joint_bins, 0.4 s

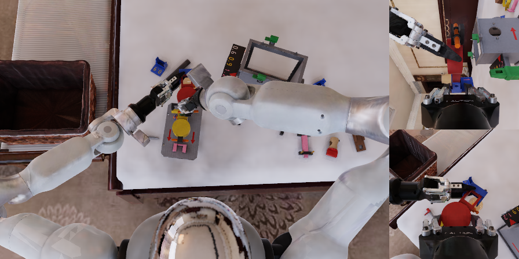R joints 60 57 -87 116 142 -34 36, 459 20 326, 37 32 -87, 67 -74 1, 64. L joints 16 -27 46 -111 28 2 -18, 533 37 324, 68 -74 0, 0 0 -100, 31. Camera 51 11 1278, 31 -1 -95, 0 -100 1

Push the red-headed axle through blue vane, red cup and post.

134 131 121 129 129 133 122 57 135 152 130 116 128 122 116 79
